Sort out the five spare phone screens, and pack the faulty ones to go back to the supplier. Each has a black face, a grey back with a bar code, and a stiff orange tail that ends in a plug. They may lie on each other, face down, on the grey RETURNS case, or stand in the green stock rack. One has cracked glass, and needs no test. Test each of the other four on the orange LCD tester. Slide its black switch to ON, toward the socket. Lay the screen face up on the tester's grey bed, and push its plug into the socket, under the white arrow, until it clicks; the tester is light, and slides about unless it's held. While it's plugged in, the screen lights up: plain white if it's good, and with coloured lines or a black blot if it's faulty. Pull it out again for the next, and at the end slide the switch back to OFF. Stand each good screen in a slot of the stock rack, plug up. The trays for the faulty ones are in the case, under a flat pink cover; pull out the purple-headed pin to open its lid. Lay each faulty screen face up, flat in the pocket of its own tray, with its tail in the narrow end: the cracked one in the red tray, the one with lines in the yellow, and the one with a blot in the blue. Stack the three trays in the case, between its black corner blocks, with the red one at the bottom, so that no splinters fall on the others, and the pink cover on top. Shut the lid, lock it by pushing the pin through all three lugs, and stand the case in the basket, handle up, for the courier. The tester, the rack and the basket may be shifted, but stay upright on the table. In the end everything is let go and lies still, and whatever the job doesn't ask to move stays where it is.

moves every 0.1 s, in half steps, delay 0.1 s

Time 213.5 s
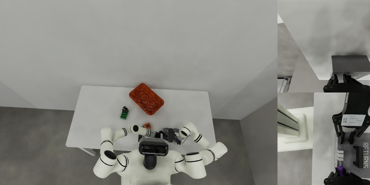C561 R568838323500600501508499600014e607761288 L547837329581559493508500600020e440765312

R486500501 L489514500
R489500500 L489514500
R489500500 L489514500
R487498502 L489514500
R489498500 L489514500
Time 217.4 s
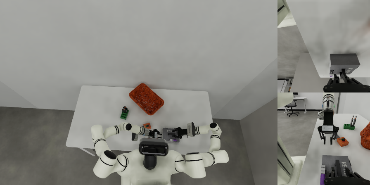C561 R559831336424564508509499600035e606763282 L535827330579560493509500600020e426757315

R484512499
R484512499
R492508500
R497502497
R501500499499500501471
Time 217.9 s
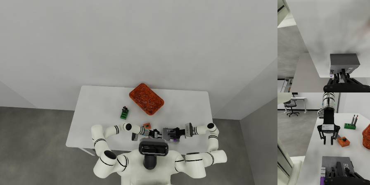C561 R556834336424564507509499600035e605765282 L535827330579560493509500600020e426757315

R501500499499500501471
R499500499500500500481
R497498500500500500494
R499498499500500500494
R500500500500500500494
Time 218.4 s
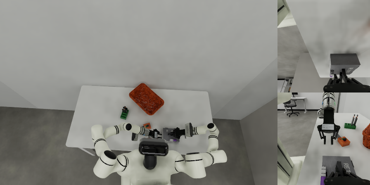C561 R556834336424564507509499600012e605765282 L535827330579560493509500600020e426757315

hold
hold
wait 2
R499482504 L476496499
R499466510 L453490500
R496430513 L412496500
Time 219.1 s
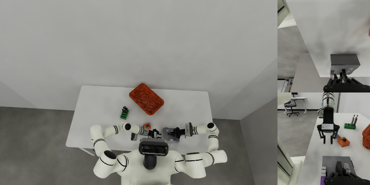C561 R556832336424565507509500600012e605764282 L532826330580560493509499600020e423756313

R493400516 L388500500
R487388526501502501490 L387508498
R484392535501506499490 L402508496
R465418561504514498490 L432510497
R452448578503522497490 L455512499
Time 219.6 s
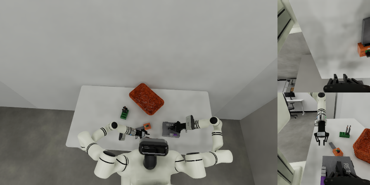C561 R552809343425565510514501599012e610759284 L508826330579560493509499600020e410754303

R440476603503530497490 L482504499
R431488616504532498490 L493502499
R425492622504532498490
R424490623506532500490
R424488623507532501490
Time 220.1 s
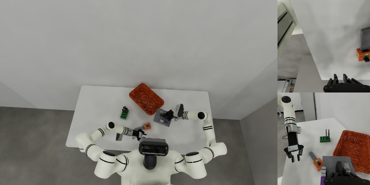C561 R538806369433568530542501591012e604760295 L504827330579560493509500600020e408753301

R424488623506534503490
R422488622506534503490
R421486620507532504490
R427486605509526505490
R437488589507520504490
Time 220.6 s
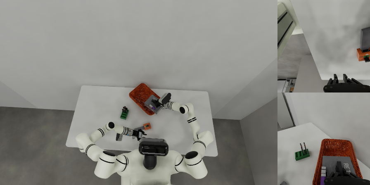C561 R522806399446567551568500573012e589762310 L504827330579560493509500600020e408753301

R454494561504510504490
R465496541
R484494523
R491488513
R495488509
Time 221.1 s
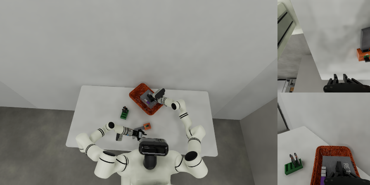C561 R514807409448566555573500569012e579760317 L504827330579560493509500600020e408753301

R499490507
R499490507
R499490507
R500494506
R500496503
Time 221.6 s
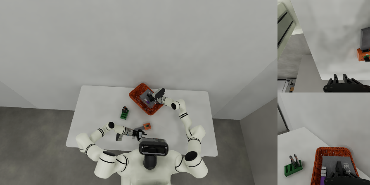C561 R514806410448565556573500568012e579760317 L504827330579560493509500600020e408753301

hold
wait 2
R497516503
R496532504
R494554500
R496564496
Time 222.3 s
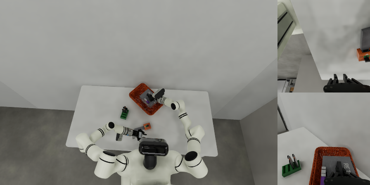C561 R513810412448564557573499568012e577761317 L504827330579560493509500600020e408753301

R497572494
R497570497
R496556499
R494538500
R493524502
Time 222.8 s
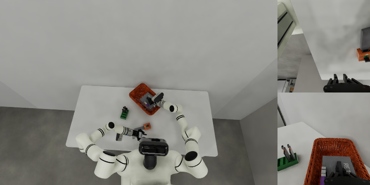C561 R513825412448564556573499568012e572764316 L504827330579560493509500600020e408753301

R493522499
R494518497
R496514499
R497512500
R494512500
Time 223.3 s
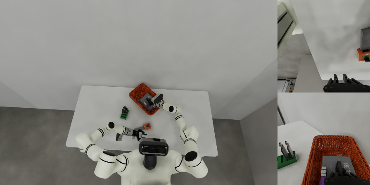C561 R513830412448564556573499568012e570764316 L504827330579560493509500600020e408753301

R496508499
R497506494
R500506494
R500506494
R500506494
R500506494
R498506496
R498506496
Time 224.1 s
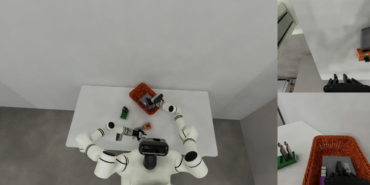C561 R513830413448564557573500568012e569764316 L504827330579560493509500600020e408753301

R500504497
R503504497
R501504499
hold
R501502499499500499524
R501502499499500499524
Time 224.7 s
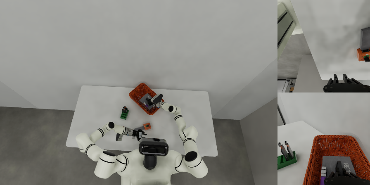C561 R512830412448564556573500568014e569764317 L504827330579560493509500600020e408753301

R501500501501500499519
hold
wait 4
R499500501
R506484497
R512466490
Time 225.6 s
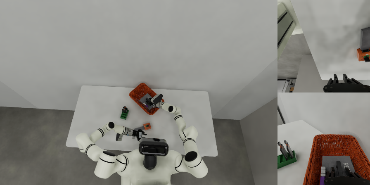C561 R512830412448564556573500568035e570764316 L504827330579560493509500600020e408753301

R525452485
R532446478
R536432473
R541426470
R536442476
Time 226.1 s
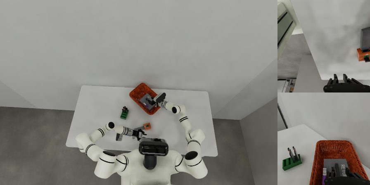C561 R517815406447564556573500568035e580765312 L504827330579560493509500600020e408753301

R529462481
R517484488
R510496498
R504500501
R503500500
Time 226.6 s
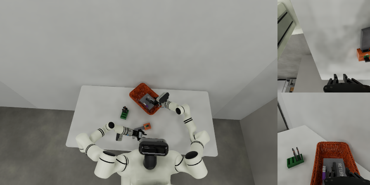C561 R521808403448564556573499568035e586764310 L504827330579560493509500600020e408753301

hold
hold
hold
hold
hold
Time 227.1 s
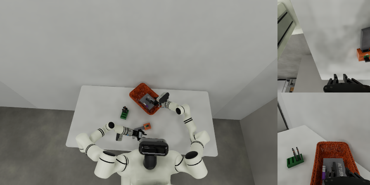C561 R521808403448564556573499568035e586764309 L504827330579560493509500600020e408753301

hold
hold
hold
hold
hold
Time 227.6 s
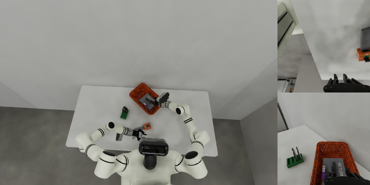C561 R521808403448564556573499568035e586764309 L504827330579560493509500600020e408753301

done
